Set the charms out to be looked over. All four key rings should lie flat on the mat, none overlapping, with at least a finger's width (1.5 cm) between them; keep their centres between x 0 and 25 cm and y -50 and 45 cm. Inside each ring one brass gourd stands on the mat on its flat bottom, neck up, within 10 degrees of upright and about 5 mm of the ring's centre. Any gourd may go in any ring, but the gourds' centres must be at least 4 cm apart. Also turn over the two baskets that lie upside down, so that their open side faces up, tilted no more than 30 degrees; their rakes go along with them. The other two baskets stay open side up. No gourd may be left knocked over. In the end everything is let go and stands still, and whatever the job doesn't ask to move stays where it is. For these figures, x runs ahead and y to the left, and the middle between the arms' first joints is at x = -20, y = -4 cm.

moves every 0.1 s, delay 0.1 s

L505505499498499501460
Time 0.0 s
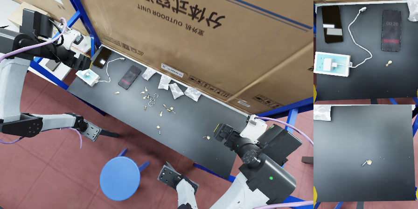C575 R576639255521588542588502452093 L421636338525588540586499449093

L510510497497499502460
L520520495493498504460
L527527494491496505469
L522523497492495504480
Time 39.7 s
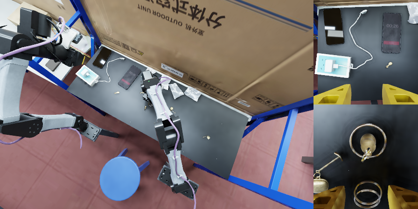C575 R496713311499600501588501452037 L420635338525587542586499450025

hold
hold
R500500499500500500495
R500501499500500500495
R500501499500500500494
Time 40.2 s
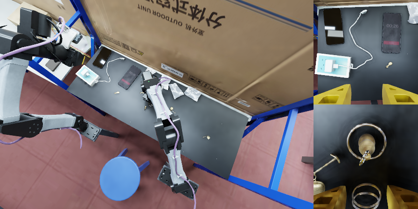C575 R496713311500600500588500452034 L420635338525587542586499450025

R500500499500500500494
R500500499500500500494
R499500499500500500494
R499501499500500500495
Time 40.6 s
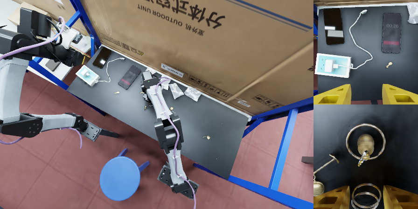C575 R496713311500600500588500453028 L420635338525587542586499450025

R500500500500500500495
R500493500500501501507
R500485499
R505474491500496500500
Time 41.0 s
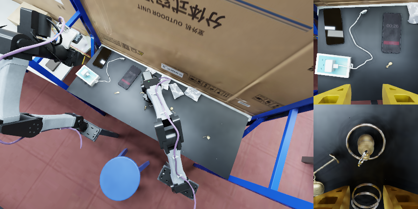C575 R496713311500600500588500453028 L420635338525587542586499450025

R510462482500493500500
R518460470500488500500
R524457464501485501500
R523460472503486501500
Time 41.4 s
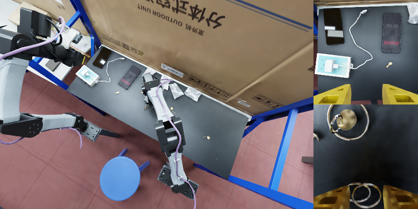C575 R499711304501600496592497460028 L420635338525587542586499450025

R522467478506485502500
R521475478507483503500
R519479478506484502500
R520478480507484502500
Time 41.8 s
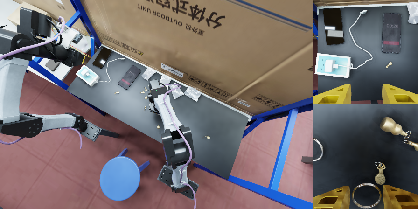C575 R508707290502600493597497476028 L420635338525587542586499450025

R521478481508483503500
R520480481507484502500
R521481480507483502500
R521483479508482502500
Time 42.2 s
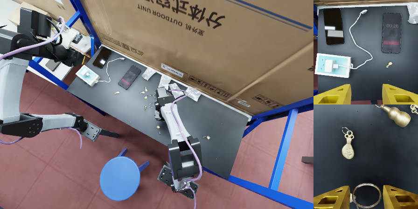C575 R514706282501600494599498489028 L420635338525587542586499450025

R517484483507485502500
R517485484507485502500
R518487485507484502500
R520493479506484502500
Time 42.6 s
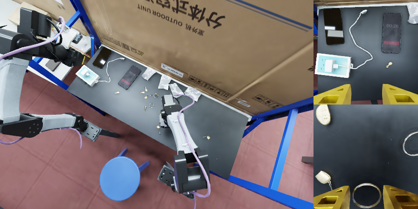C575 R520706273500600495600500504028 L420635338525587542586499450025

R519494481506485501500
R512493492507489501500
R507495499507491501500
R505498502507493501500
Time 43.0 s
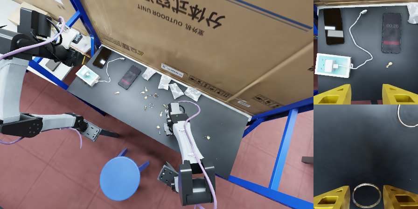C575 R525708265500600494599501517028 L420635338525587542586499450025

R506500501506494501500
R505496503506497501500
R503494507507498501500
R501494509507499501500
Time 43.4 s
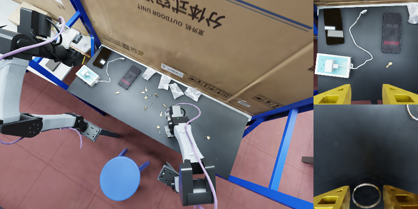C575 R527711263500600494597501523028 L420635338525587542586499450025

R501496508507500501500
R501497507506500500500
R501498507505501500500
R501498507505501500500
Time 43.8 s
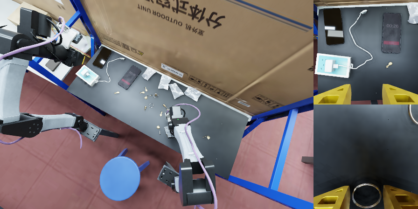C575 R527713263500600496597501524028 L420635338525587542586499450025

R501497506504501501500
R501496505503501501500
R501496504
R501496503
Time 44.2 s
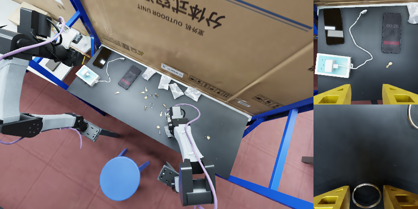C575 R527713264500600497597501524028 L420635338525587542586499450025

R502495503
R502496503
R502496503
R501496503
R501496503
R501496503
R501495503
R501494503
R501494503
R501494504
R501494504
R501494504503501500500
R501494504503500500500
R500495504
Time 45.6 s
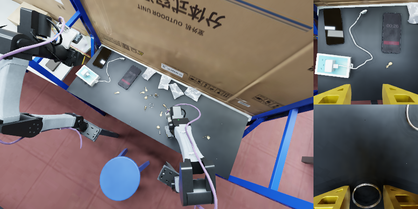C575 R527713264499600498597501523028 L420635338525587542586499450025

R499495503
R499497502
hold
hold
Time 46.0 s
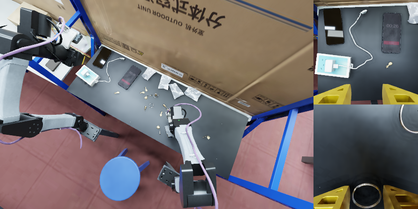C575 R527712265499600500597501523028 L420635338525587542586499450025

hold
R500499500500500500514
R500499500500500500508
hold
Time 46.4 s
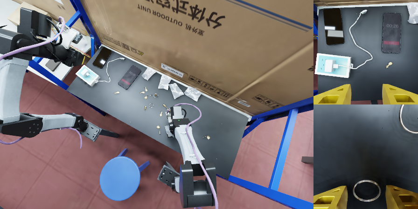C575 R527712265499600500597501523038 L420635338525587542586499450025

hold
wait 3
R499492500
R499485500
R492473501498496499500
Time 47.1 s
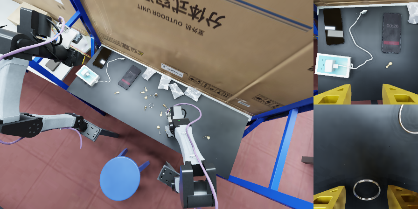C575 R527711265499600501597501523036 L420635338525587542586499450025

R485466501495492498500
R474473500490485497500
R467484497486481495500
R468498493483479493500
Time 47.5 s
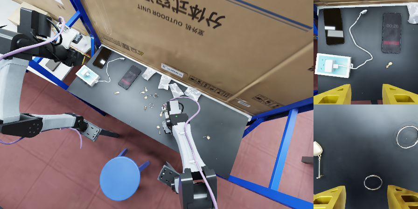C575 R521700271498600504595500532036 L420635338525587542586499450025

R473509490481481492500
R486511487484487492500
R490509489487489492500
R492507491488489492500
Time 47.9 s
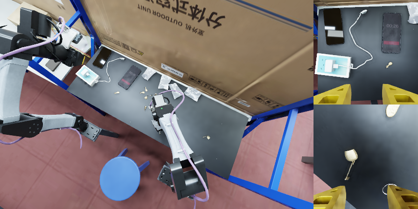C575 R511699272502600494587501549036 L420635338525587542586499450025

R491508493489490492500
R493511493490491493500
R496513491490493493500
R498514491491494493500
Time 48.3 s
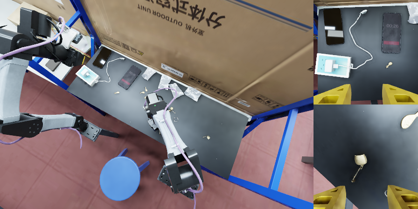C575 R507700273505599490583501556036 L420635338525587542586499450025

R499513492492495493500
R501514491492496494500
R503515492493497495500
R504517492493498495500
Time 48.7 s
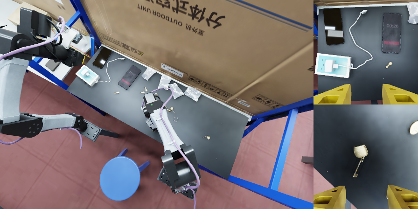C575 R505701273507599488581501559036 L420635338525587542586499450025

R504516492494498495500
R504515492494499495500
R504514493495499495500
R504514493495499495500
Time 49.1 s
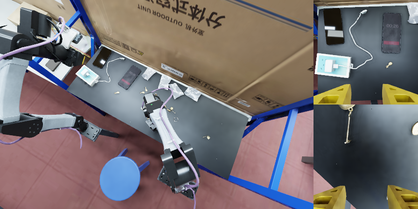C575 R505702273507599488580501560036 L420635338525587542586499450025

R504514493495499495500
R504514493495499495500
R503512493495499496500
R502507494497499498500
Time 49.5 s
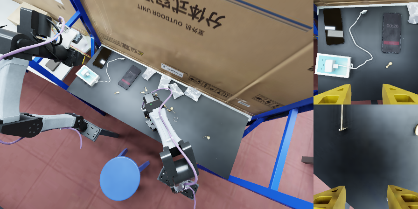C575 R506705272510598485580501560036 L420635338525587542586499450025

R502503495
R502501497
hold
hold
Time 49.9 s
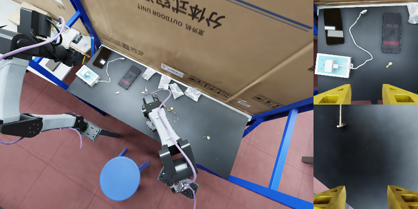C575 R506706271512598483580501561036 L420635338525587542586499450025

hold
R500493500500500500494
R500487499500500500494
R493484506501496501500
R486482512502492501500
R475483522504486503500
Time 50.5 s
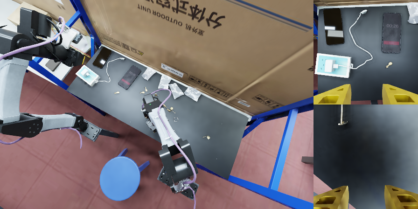C575 R505703273511598485578501563030 L420635338525587542586499450025

R470490525503482503500
R471496523501482503500
R476498520500483502500
R484497513500488502500
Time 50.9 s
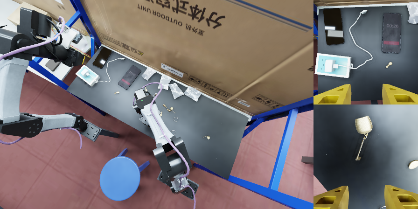C575 R496702280510599491567500574030 L420635338525587542586499450025

R486496511500489502500
R487496510500490502500
R486497511501491502500
R488500509500492502500
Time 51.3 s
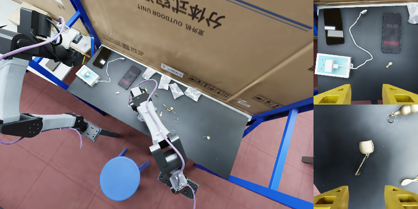C575 R492702284509599493559500581030 L420635338525587542586499450025

R490502507500494501500
R491504507500495501500
R492503506500497502500
R493503507501498502500
